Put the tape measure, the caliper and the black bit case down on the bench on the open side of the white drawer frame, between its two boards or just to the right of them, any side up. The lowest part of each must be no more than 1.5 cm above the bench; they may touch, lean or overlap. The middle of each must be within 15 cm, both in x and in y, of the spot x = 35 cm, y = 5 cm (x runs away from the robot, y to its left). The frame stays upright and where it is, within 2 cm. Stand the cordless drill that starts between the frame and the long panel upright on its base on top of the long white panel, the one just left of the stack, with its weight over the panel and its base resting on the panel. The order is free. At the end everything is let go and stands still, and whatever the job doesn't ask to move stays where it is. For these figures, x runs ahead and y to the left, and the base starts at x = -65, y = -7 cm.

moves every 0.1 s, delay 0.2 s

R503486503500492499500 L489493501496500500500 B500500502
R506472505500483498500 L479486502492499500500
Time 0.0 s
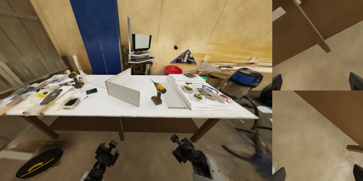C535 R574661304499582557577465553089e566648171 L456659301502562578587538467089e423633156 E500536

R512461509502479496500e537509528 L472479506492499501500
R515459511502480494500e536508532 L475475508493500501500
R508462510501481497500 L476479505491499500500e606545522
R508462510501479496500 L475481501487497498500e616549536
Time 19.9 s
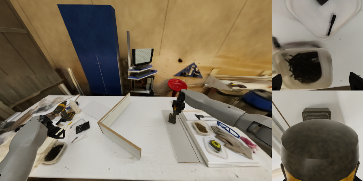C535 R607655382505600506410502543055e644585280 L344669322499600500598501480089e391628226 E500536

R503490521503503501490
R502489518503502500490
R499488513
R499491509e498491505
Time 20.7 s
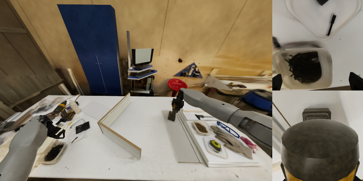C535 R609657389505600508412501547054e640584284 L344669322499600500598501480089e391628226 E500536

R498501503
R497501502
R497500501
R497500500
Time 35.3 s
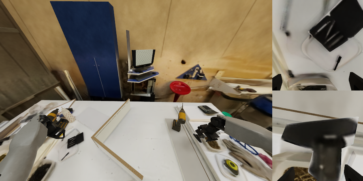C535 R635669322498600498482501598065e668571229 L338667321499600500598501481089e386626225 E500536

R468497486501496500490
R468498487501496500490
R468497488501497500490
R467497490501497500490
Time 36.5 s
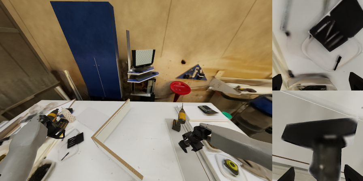C535 R597670308500600500467500595065e665579232 L338667321499600500598501481089e386626225 E500536

R459502498501496501490
R461501503501496500490
R462501505501497500490
R461500508502497501490
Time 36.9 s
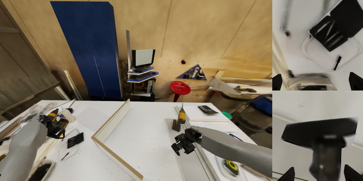C535 R582674305500600498462501592065e660588237 L338667321499600500598501481089e386626225 E500536

R461500509502496501490
R462500510502496501490e479525517
R462500511502497501490e477526518
R461503507501497501490
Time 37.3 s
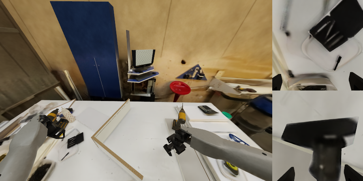C535 R568675306500600499457501590065e654597245 L338667321499600500598501481089e386626225 E500536

R462504504500497501490
R461502507501497501490
R461500510502497500490
R462499512502497500490
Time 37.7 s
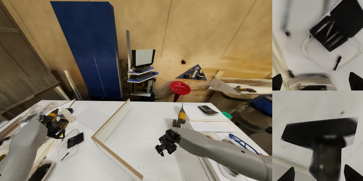C535 R553679306499600498452501588065e644606251 L338667321499600500598501481089e386626225 E500536

R461499511502497501490
R462500510502497501490
R463501508501497501490
R462500509501497501490
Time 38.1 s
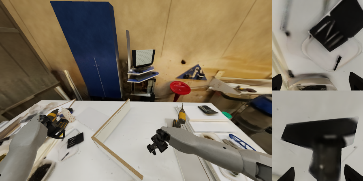C535 R539680309499600499448500586065e634613259 L338667321499600500598501481089e386626225 E500536

R461500510501497501490
R462499510502496501490
R462500510502496500490
R462500509501497500490
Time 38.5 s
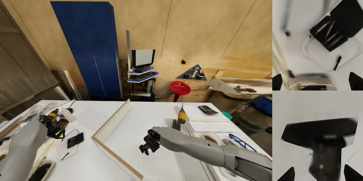C535 R525683310499600499444501583065e623618266 L338667321499600500598501481089e386626225 E500536

R461500510501497501490
R462502509501496501490
R463505509502496501490
R465506509502496501490
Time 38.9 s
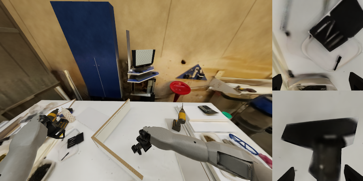C535 R511686312499600498440501580065e611622272 L338667321499600500598501481089e386626225 E500536

R472512507e475502511
R480515507e480501508
R487513507
R493507506500500500490
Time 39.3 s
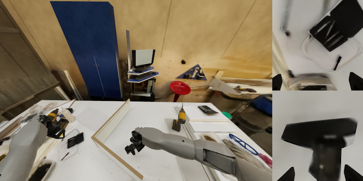C535 R498692313499600499436500577065e600625275 L338667321499600500598501481089e386626225 E500536

R496506504
R498507504
R498507502
R499506501
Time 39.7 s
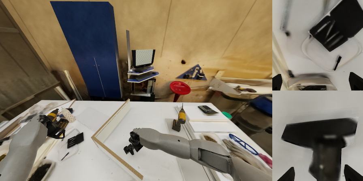C535 R497696314500600499436500577065e597626276 L338667321499600500598501481089e386626225 E500536

R499505502
R498504503
R498504503
R498504503
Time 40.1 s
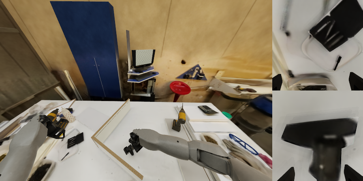C535 R496700314500600499436500577065e595627275 L338667321499600500598501481089e386626225 E500536

R499501503
R500498503
R500497503
R500497503
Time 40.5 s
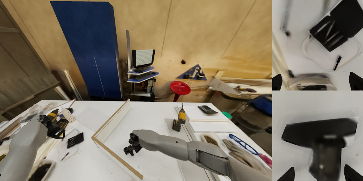C535 R496702314500600499437501577065e595628274 L338667321499600500598501481089e386626225 E500536

R500496503
R500497502
R500497501
R499498501
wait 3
R501499500500500500516
R501499500500500500516
R500499500500500500514
R499498500
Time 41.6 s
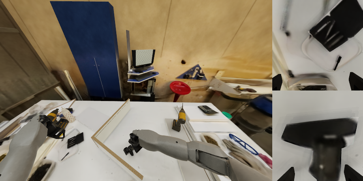C535 R496702314499600499436500577071e595628274 L338667321499600500598501481089e386626225 E500536

R500478500
R500459500
R500446503
R501444509
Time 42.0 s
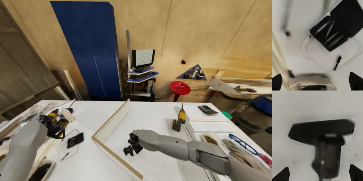C535 R495698313499600498435501576079e595627275 L338667321499600500598501481089e386626225 E500536

R502467505
R501488502
hold
R502503497
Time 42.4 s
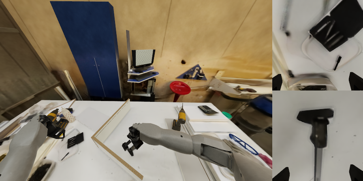C535 R495680315498600500435499576079e598621280 L338667321499600500598501481089e386626225 E500536

R502501499
hold
hold
hold
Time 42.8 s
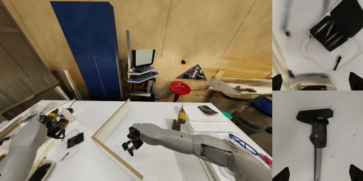C535 R495681315498600500436499576079e598621280 L338667321499600500598501481089e386626225 E500536

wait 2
R514497497500500500511
R529494494500499500511
R537494493500499499506
R539494494
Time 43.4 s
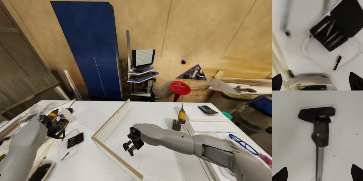C535 R498681314498600500436499577086e601621279 L338667321499600500598501481089e386626225 E500536

R537492493
R534492492e535482492
R536492492e535480491
R538490495
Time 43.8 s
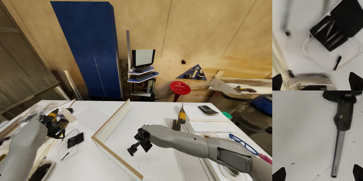C535 R512679311499600500436500577089e614617275 L338667321499600500598501481089e386626225 E500536

R535489497501499501500
R535491496
R536492493
R535493491
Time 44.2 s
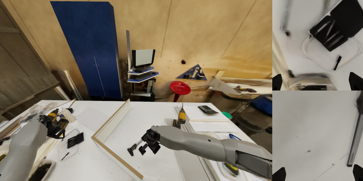C535 R526676308499600500435500576089e627611270 L338667321499600500598501481089e386626225 E500536

R536493492
R536492493500499500500
R536492493
R536492492
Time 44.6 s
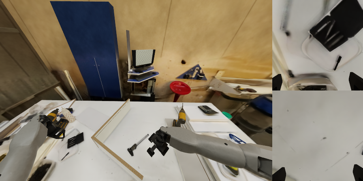C535 R539674305499600500435499576089e638605263 L338667321499600500598501481089e386626225 E500536

R536492492500499500500
R535492492
R536492492
R536492492500499500500
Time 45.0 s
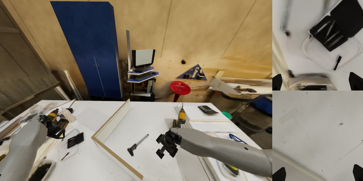C535 R553672303499600500434499575089e648598254 L338667321499600500598501481089e386626225 E500536

R535492492
R536492492
R537492492500499499500
R535492492
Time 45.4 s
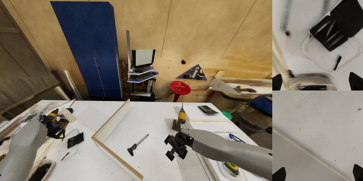C535 R567669300499600500434499575089e657589245 L338667321499600500598501481089e386626225 E500536

R535492492
R536493492500499500500
R536493492
R536493492
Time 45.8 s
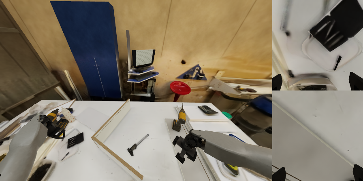C535 R580667297500600500433499574089e664580236 L338667321499600500598501481089e386626225 E500536

R536493491
R535494491499499500500
R536495491
R536495492
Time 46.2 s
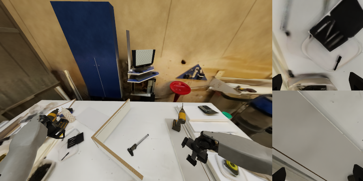C535 R594665294500600500432500574089e668570226 L338667321499600500598501481089e386626225 E500536

R536495492
R537495492500499500500
R537496492
R536497491
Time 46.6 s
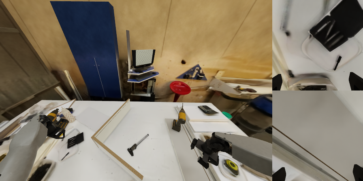C535 R607664292499600501431499573089e671561218 L338667321499600500598501481089e386626225 E500536

R537497491
R537497491
R536497492
R536498491e500475490
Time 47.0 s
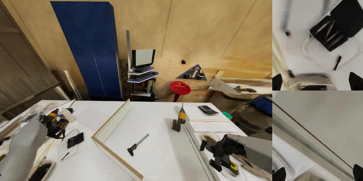C535 R621663289499600501431498572089e672553210 L338667321499600500598501481089e386626225 E500536

R537499491500499499500e499475492
R538501488e499475492
R544503483e498476490
R546501483497499498500
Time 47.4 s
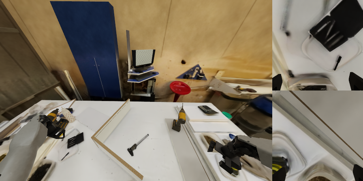C535 R632662288498600502431497572089e672546205 L338667321499600500598501481089e386626225 E500536

R536499489
R520498497
R515498497
R514499496
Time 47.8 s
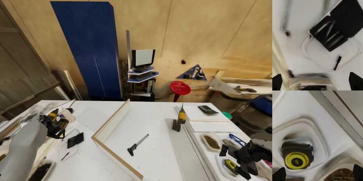C535 R649663283501600500431500572089e671539202 L338667321499600500598501481089e386626225 E500536

R514498496
R515498496
R510499497
R508499498
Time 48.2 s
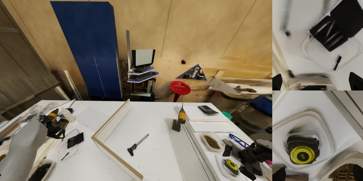C535 R654663282500600500430500571089e671538201 L338667321499600500598501481089e386626225 E500536

R507499497
R507499498
R507499497
R506499497
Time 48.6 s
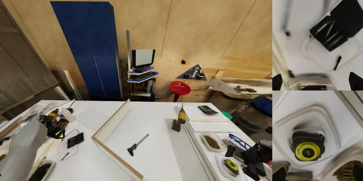C535 R657663282500600501430500571089e671537200 L338667321499600500598501481089e386626225 E500536

R503499498
hold
hold
hold
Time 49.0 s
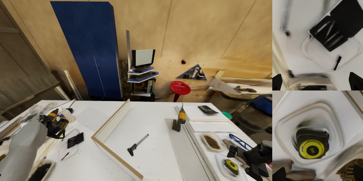C535 R659663281500600500430500572089e671536200 L338667321499600500598501481089e386626225 E500536

hold
R501511499
R504523498
R505530496
R501529498
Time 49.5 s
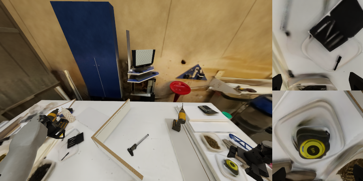C535 R661665281500600501430500571089e671537200 L338667321499600500598501481089e386626225 E500536

R501518500
R501514501
R500513501
R501513500
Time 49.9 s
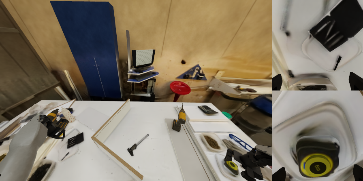C535 R661675280499600500429500571089e672543204 L338667321499600500598501481089e386626225 E500536

R499508500
R498507501
R500506502
R501507501
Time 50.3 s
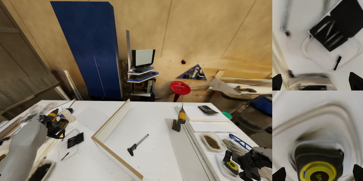C535 R662679279499600500429500571089e672546205 L338667321499600500598501481089e386626225 E500536

R499508501
R499508501
R500506500
R500503500501500500460
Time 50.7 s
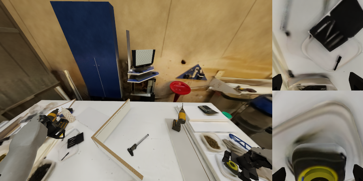C535 R662682280500600500430500571089e672547206 L338667321499600500598501481089e386626225 E500536

R500501501501500500460
R501500501500500500470
R501500501500500500475
R501500501500500500475
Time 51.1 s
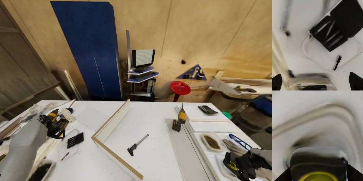C535 R662683280499600500429499571071e672548206 L338667321499600500598501481089e386626225 E500536

R500500500500500500475
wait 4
R499484501
R499468501
R493459503
R491455511
R480468517
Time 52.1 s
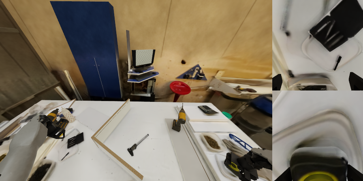C535 R660679278499600499429500571071e672546205 L338667321499600500598501481089e386626225 E500536

R469481518
R465490517
R462494520
R463496521
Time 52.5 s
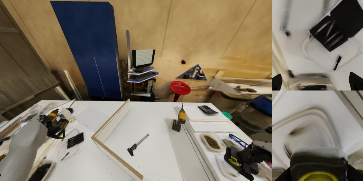C535 R654668283500600499430501571071e672542204 L338667321499600500598501481089e386626225 E500536

R464497521
R462497520
R463497520
R464497521
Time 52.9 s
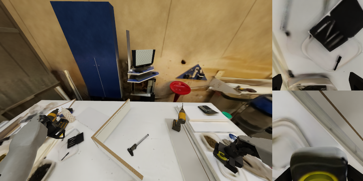C535 R641668289500600499430501571071e672549209 L338667321499600500598501481089e386626225 E500536

R463497521
R462497521
R463497521
R462497521
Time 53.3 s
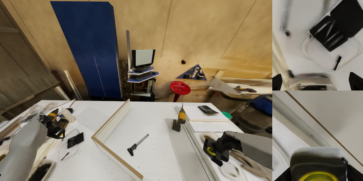C535 R628669296500600499430501571071e671558215 L338667321499600500598501481089e386626225 E500536

R462497520
R463497520
R462498521
R463498521e489532520
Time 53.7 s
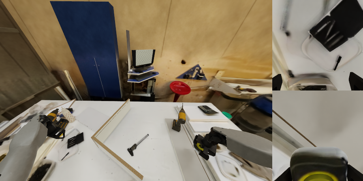C535 R615670303500600499430501571071e669568222 L338667321499600500598501481089e386626225 E500536

R464498521e487533519
R463502518e485534520
R463507512
R461505513
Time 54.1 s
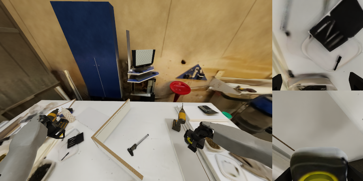C535 R602668312500600501430499571071e665579230 L338667321499600500598501481089e386626225 E500536

R463501518
R464497523
R465498523
R464500520
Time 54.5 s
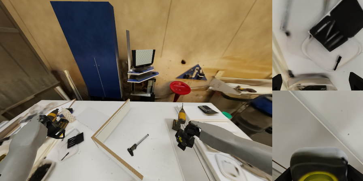C535 R588673315499600498429501571071e659591238 L338667321499600500598501481089e386626225 E500536

R464500520
R464500520
R464499521
R464499521
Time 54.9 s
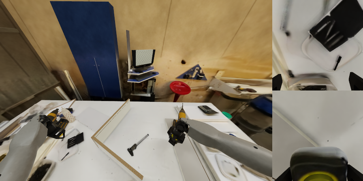C535 R575675322500600498430501571071e650600247 L338667321499600500598501481089e386626225 E500536

R464499520
R464499520
R464499520
R465499520
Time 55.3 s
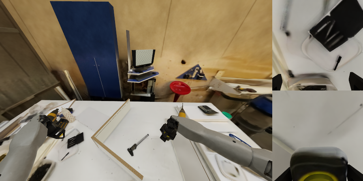C535 R562678329499600498430501571071e641608256 L338667321499600500598501481089e386626225 E500536

R465499521
R465499521
R465498520
R465498520
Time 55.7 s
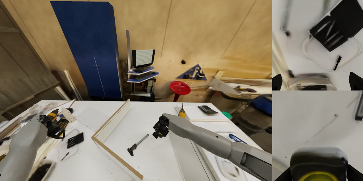C535 R549680335499600498429501571071e630613264 L338667321499600500598501481089e386626225 E500536

R465498520
R464498520
R464498520
R464498520e469497524
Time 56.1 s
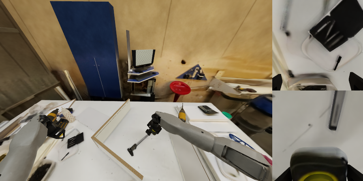C535 R537682342499600498430501571071e618617272 L338667321499600500598501481089e386626225 E500536

R464498520e469495524
R466498523
R465501522
R465504518
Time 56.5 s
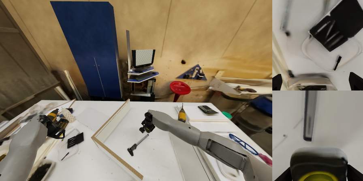C535 R524685348500600498429502571071e606618279 L338667321499600500598501481089e386626225 E500536

R473510514
R481514510
R487514508
R492508505
